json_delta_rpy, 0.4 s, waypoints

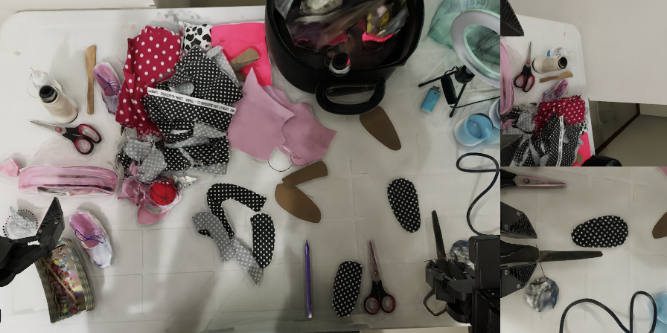R 168 -360 67, 37 -3 -93, -5 -100 1, 30. L 378 331 254, 80 -21 -56, -27 -96 -3, 108. Camera 224 0 1029, 18 -2 -98, -12 -99 0

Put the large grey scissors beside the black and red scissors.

{"right": {"position": {"x": -6.7, "y": -2.3, "z": -33.2}, "rotation": {"roll": -0.1, "pitch": 0.0, "yaw": 0.0}, "grip": 0.00}}
